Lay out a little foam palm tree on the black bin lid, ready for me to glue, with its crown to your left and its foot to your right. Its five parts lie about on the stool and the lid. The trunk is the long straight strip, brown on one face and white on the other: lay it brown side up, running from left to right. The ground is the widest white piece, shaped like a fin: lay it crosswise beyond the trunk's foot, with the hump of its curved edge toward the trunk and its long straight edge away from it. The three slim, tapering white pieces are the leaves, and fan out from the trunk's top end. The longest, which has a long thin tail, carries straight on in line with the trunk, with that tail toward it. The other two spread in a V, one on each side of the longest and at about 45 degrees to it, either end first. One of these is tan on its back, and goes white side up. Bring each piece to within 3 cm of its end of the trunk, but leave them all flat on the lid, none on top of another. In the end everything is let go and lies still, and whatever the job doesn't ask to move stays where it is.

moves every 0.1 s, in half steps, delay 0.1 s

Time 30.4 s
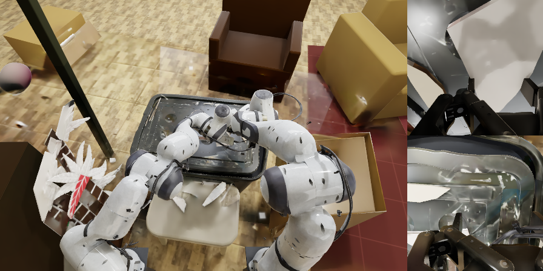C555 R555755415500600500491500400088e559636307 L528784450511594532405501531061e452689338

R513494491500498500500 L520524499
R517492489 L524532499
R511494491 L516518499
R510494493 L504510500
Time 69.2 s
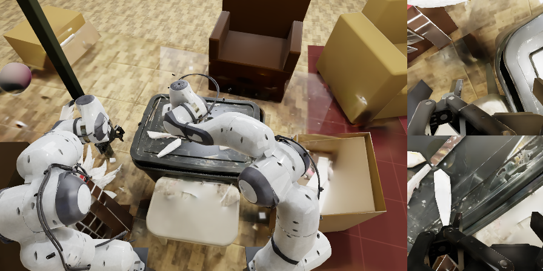C555 R472741413500600500567500426088e544646321 L385747400500600500557500582087e401631293

hold
hold
hold
hold
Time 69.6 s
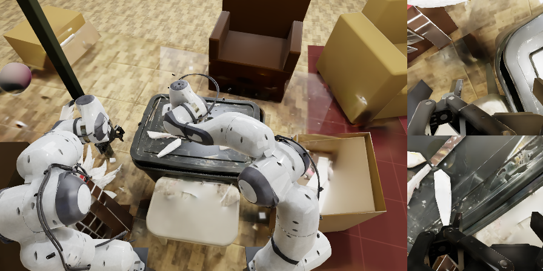C555 R472741413500600500567500426088e544646321 L385747400500600500557500582087e401631293

hold
hold
hold
hold
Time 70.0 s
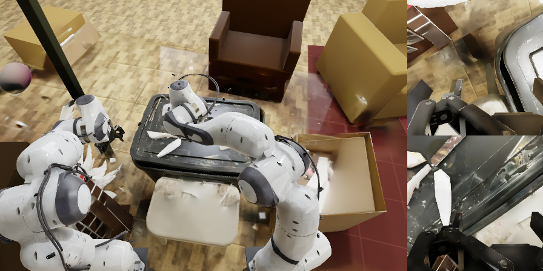C555 R472741414500600500567500426088e544646321 L385747400500600500557500582087e401631293

done
